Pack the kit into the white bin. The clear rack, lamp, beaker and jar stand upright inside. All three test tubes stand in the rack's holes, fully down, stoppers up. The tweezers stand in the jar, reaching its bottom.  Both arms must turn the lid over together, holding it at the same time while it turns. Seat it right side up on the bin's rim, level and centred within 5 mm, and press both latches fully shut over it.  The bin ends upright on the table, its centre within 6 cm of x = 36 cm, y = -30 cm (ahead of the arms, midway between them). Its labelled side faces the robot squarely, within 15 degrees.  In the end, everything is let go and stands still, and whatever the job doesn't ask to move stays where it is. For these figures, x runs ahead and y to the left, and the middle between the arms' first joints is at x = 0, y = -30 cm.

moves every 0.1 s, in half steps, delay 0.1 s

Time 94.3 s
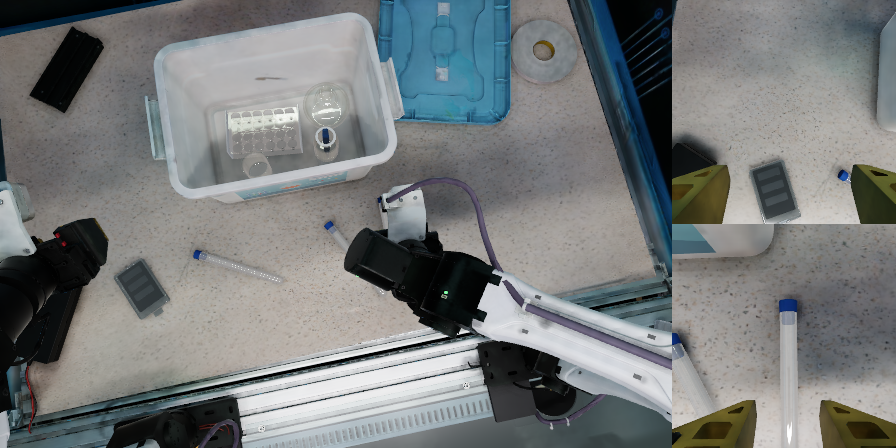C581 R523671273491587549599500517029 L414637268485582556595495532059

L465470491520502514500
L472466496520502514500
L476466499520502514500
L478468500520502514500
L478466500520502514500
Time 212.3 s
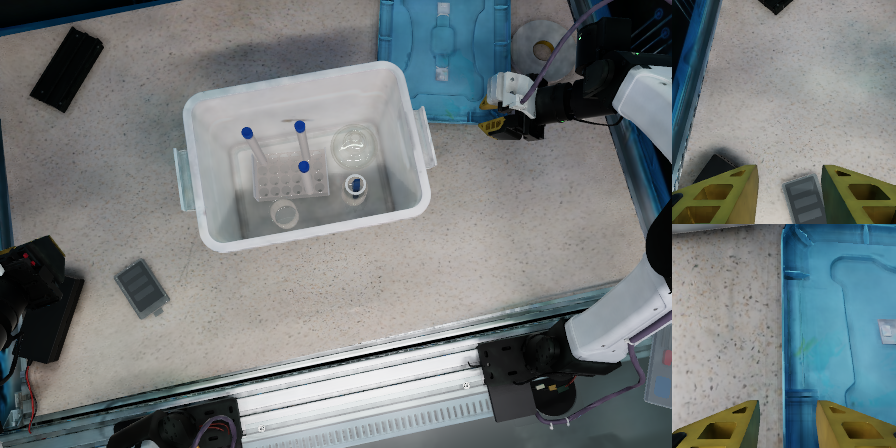C581 R562676324430571512506489599026 L405634264478575563594500533030

L503496496
hold
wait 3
R487516502
R474528505
R473530505
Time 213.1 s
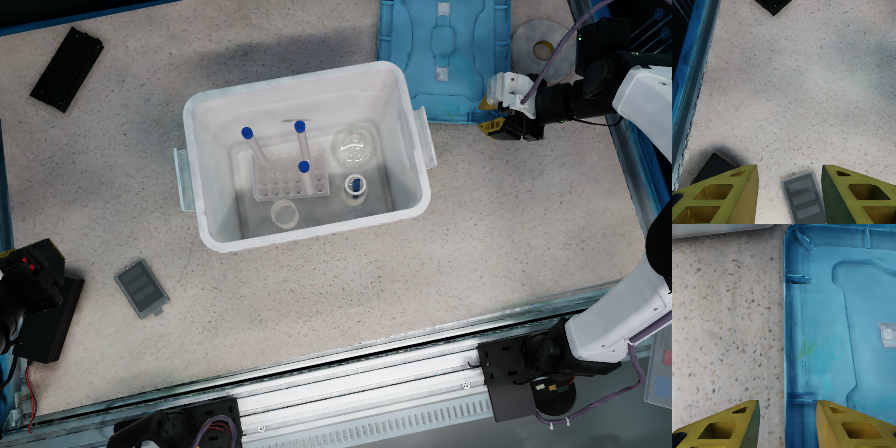C581 R562676324430570512506489599026 L406634263479575563595500533030

R472538507
R478538510
R485532511
R485530511
R487528512
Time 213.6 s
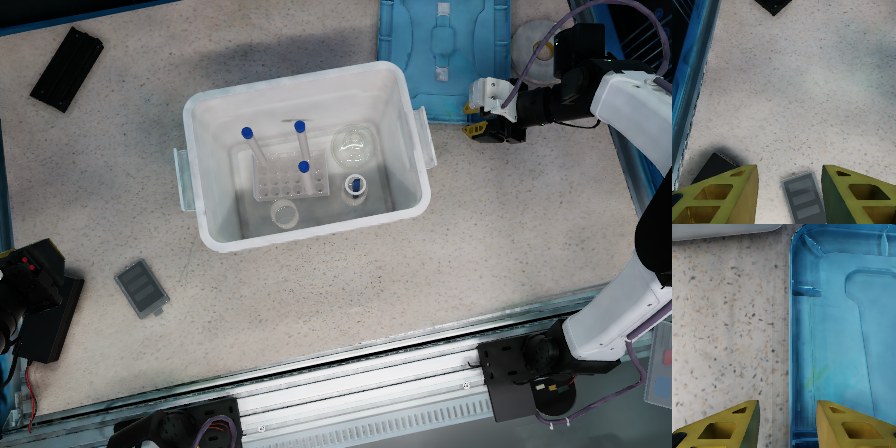C581 R556680324429570510504490599025 L406634263479575563595500533030

R490524510
R490526508
R491526506
R494524507
R493526505
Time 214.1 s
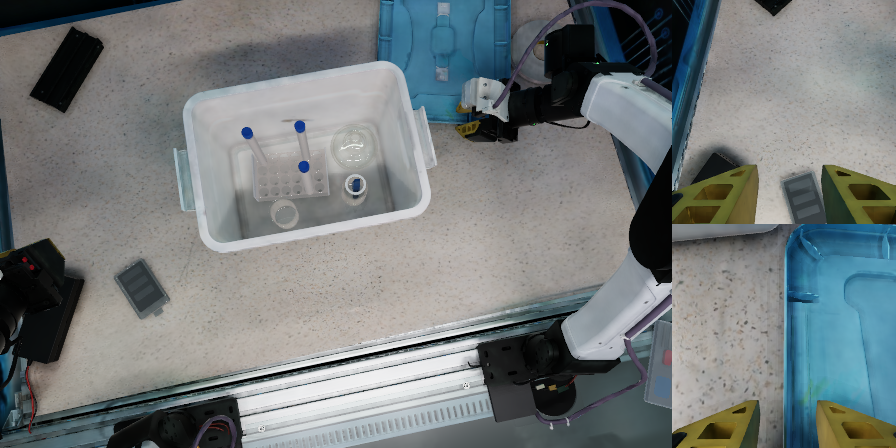C581 R554682325429570511504489599025 L406634263478575563595500533030

R491526506
R493522505
R497520505
R501518504
R503518505498506498500
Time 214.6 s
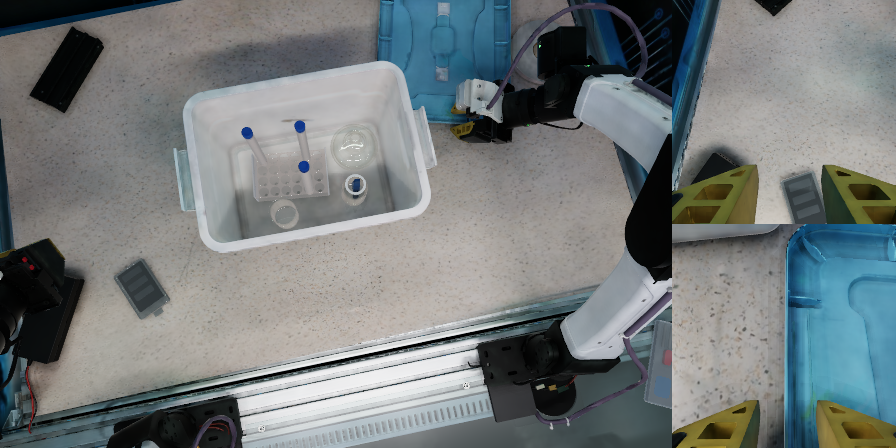C581 R552683325429570511504489599025 L406634263478575563595500533030

R503518505
R504518503
R504514503
R504508503
R503504505
